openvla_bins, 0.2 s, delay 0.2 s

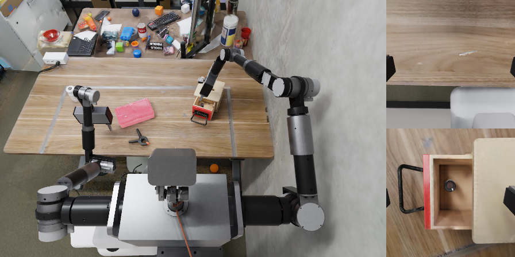R 54 -190 1228, -26 41 88, 33 -81 48, 82. L -473 0 1208, -1 52 85, 100 0 2, 82. Camera 1166, 1 -50 -86

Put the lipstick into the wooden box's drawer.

done
